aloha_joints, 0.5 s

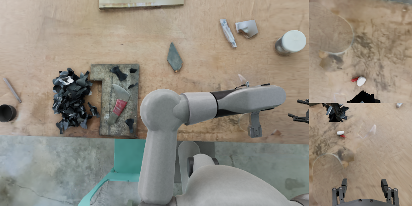R joints -50 57 51 -103 27 17 74, 299 -402 134, 39 58 -72, 82 -57 -3, 69. L joints -93 -7 106 -75 -4 3 -68, 351 -151 97, 4 -13 -99, -17 98 -14, 49. Camera 301 192 855, 4 8 -100, -1 -100 -8
[-1.625, -0.115, 1.850, -1.315, -0.076, 0.044, -1.182, 0.70, -0.864, 0.998, 0.886, -1.802, 0.463, 0.305, 1.291, 1.00]

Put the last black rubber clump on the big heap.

[-1.713, -0.092, 1.861, -1.360, -0.152, 0.044, -1.180, 0.60, -0.864, 0.998, 0.886, -1.802, 0.463, 0.305, 1.291, 1.00]
